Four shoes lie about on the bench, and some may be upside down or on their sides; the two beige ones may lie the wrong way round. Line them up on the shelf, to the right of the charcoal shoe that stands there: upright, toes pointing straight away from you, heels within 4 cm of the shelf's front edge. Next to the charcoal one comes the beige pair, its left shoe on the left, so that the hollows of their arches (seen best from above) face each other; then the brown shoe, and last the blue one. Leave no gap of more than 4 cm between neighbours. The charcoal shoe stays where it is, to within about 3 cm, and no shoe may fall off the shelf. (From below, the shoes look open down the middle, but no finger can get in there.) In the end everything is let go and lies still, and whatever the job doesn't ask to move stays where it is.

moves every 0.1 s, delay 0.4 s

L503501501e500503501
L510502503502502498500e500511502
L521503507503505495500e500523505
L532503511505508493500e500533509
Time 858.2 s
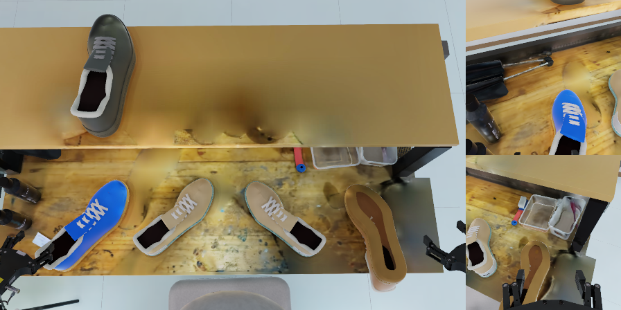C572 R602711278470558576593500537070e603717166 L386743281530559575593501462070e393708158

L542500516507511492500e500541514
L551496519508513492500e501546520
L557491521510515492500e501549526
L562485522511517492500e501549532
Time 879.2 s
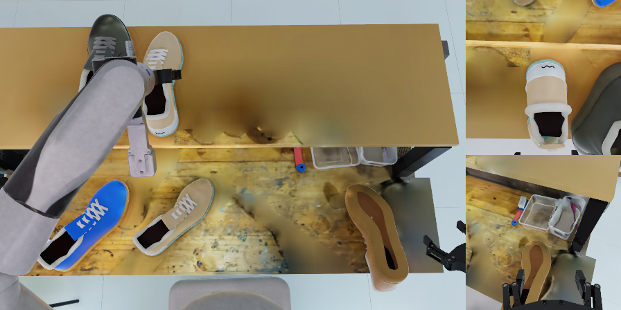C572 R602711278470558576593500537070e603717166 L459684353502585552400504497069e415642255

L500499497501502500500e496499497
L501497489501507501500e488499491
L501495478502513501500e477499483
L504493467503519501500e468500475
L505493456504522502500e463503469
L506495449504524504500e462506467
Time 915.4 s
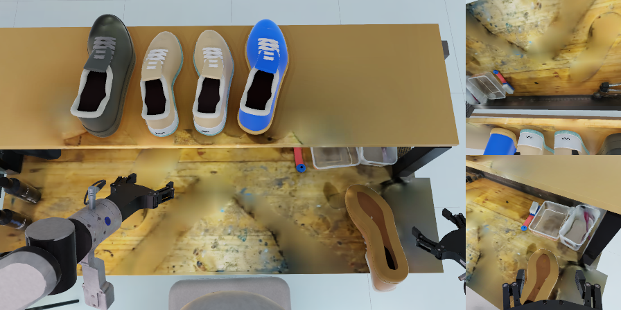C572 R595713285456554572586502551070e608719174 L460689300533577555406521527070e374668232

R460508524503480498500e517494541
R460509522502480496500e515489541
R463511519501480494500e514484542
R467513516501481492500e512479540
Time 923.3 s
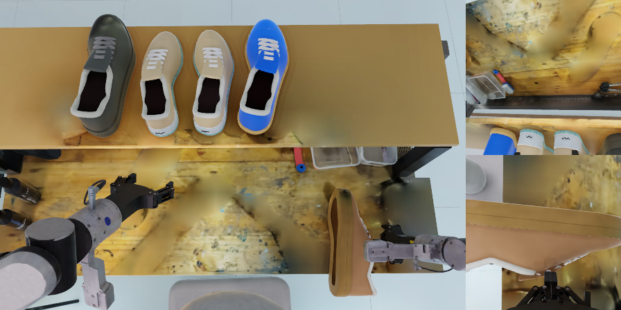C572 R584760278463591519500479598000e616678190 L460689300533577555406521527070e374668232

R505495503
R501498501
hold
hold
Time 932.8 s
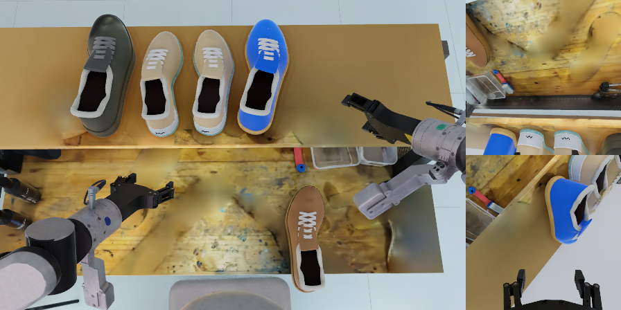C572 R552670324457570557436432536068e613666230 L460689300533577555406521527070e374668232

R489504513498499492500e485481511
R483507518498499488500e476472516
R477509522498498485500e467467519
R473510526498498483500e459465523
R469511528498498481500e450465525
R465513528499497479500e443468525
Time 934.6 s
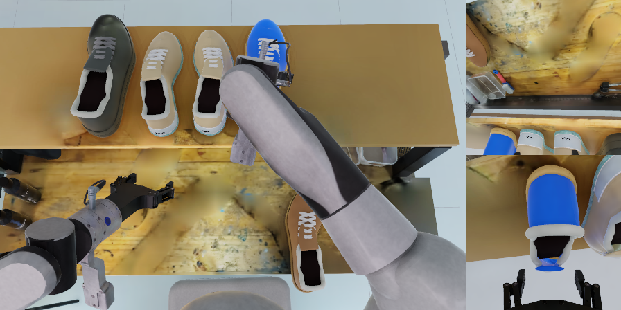C572 R512681352514582556403501523068e551639253 L460689300533577555406521527070e374668232

hold
R501506498500499501500
R502512496
R503511495500499502500
R501511497e515503505
R501512499e514505508
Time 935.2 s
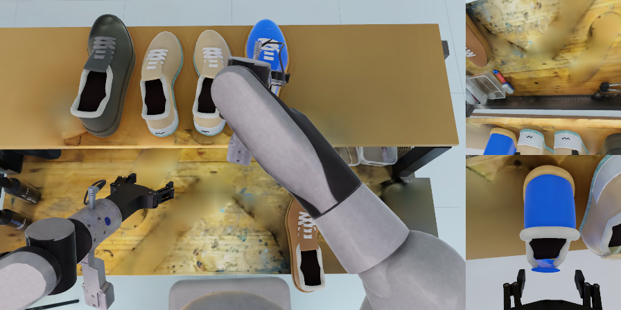C572 R512682352514582556403501523068e550640254 L460689300533577555406521527070e374668232

R498517499
R499516499
R499513499
R500512500
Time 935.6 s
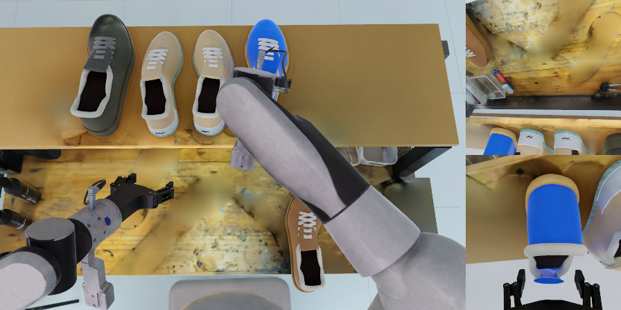C572 R513686351513581557403500522068e554639253 L460689300533577555406521527070e374668232

R500511500
R500509500
R501506500e505504505
R501505500e505504505
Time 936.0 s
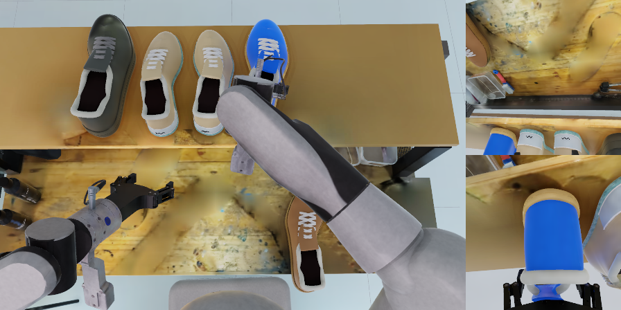C572 R512692351513582556402500522068e556641255 L460689300533577555406521527070e374668232

R501504499499500500460
R501502499499500500460
R501502500500500500460
R501502500500501500460
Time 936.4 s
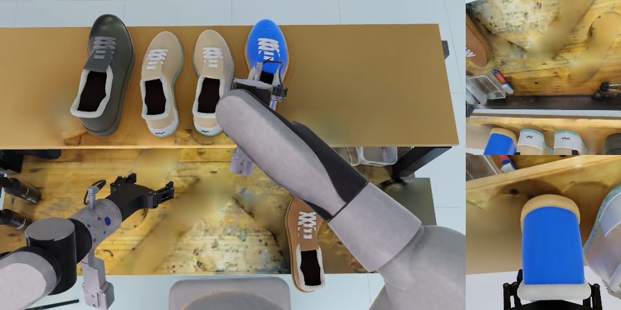C572 R512694351512581557402500522069e557641255 L460689300533577555406521527070e374668232

R501502500500500500460
R501502500499500500460
R501496500
R501490502
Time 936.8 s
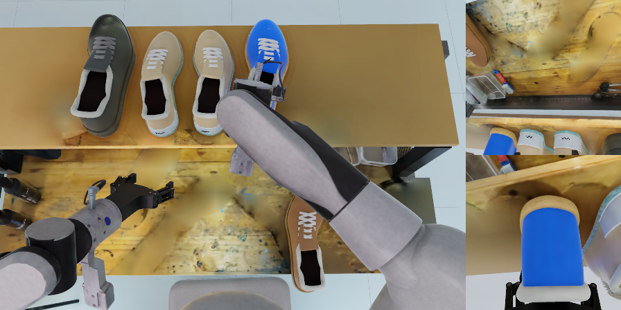C572 R512694351512581557402499522062e557641256 L460689300533577555406521527070e374668232

R501485503
R499481504
R498480503
R497484502
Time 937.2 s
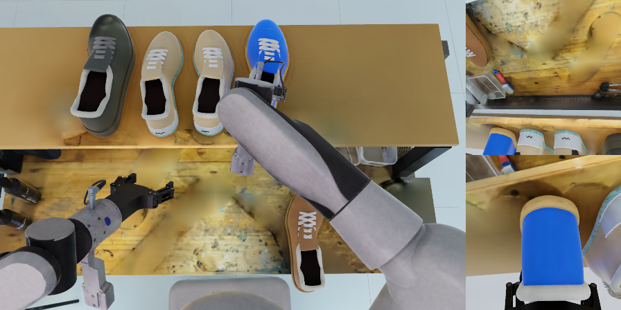C572 R513694351513583555402501522062e557642256 L460689300533577555406521527070e374668232

R497490501
R497494501
R497495501
R498495501
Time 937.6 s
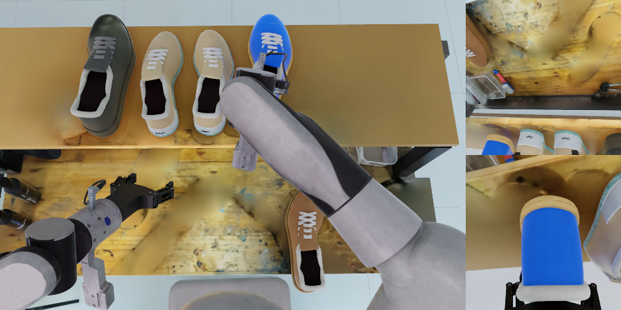C572 R513689352513583555402501522062e556642256 L460689300533577555406521527070e374668232

R498495500
R498495500
R498495501
R499497501
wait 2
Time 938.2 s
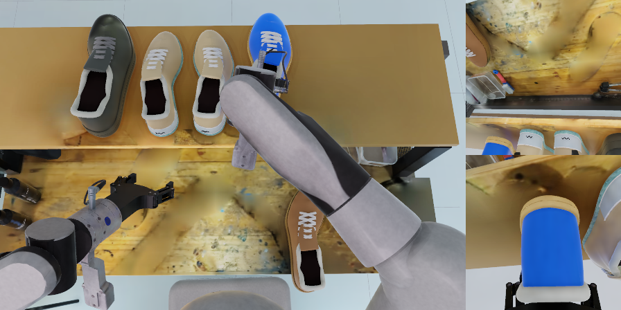C572 R513688352513582555402500522062e556642256 L460689300533577555406521527070e374668232

hold
hold
hold
R507499501e507500499
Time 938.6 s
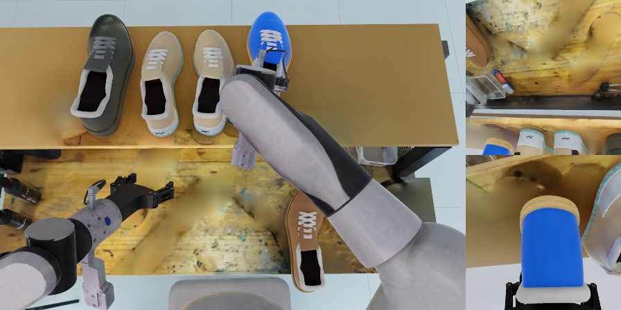C572 R513687352512582556402500522062e558642256 L460689300533577555406521527070e374668232

R525496502500497500490e524501497
R548494503500494501490e546504494
R562495502500493501490e559508491
R563499498500493502490e561513489
R553502494500494502490e552515488
R535502494500496502490e535512491
R513501497e514505496
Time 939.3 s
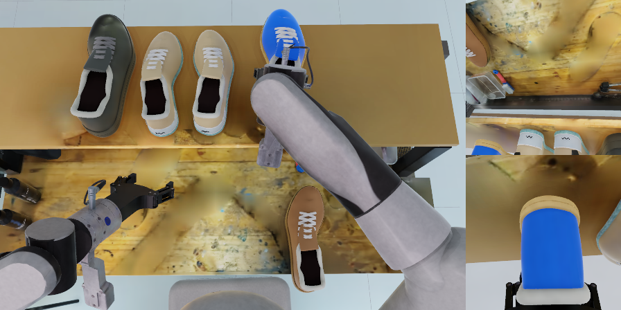C572 R529686353509582557401501514062e569643254 L460689300533577555406521527070e374668232

hold
hold
hold
hold
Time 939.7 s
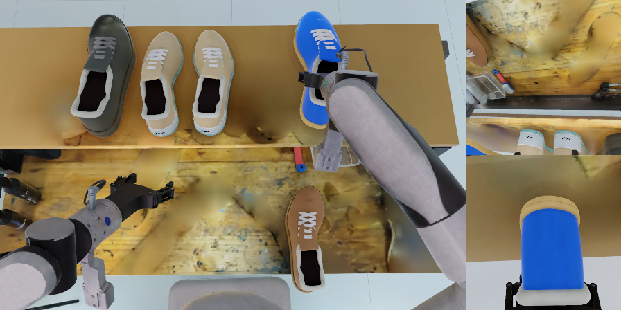C572 R543686351504582558400499508062e584647250 L460689300533577555406521527070e374668232

R501506499
R501512499499499500490
R501515499
R501516499
R501512498
R501509497
